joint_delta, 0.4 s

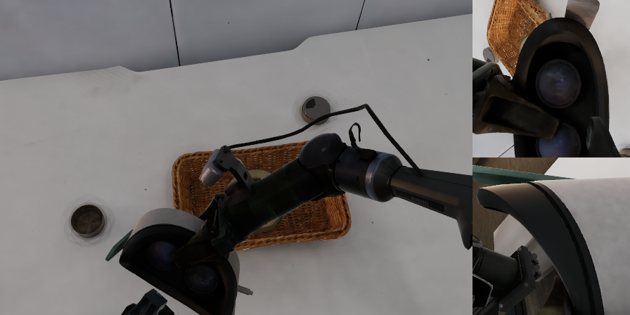R joints 35 110 -67 80 54 -68, 257 78 212, -16 88 -44, 65 -25 -72, 70. L joints -61 46 -33 14 44 76, 145 133 257, 44 -45 -78, -46 63 -63, 34. Camera 8 62 926, 46 -10 -89, -21 -98 0

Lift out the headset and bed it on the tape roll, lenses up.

R502498506508509496460 L500499501500500500501
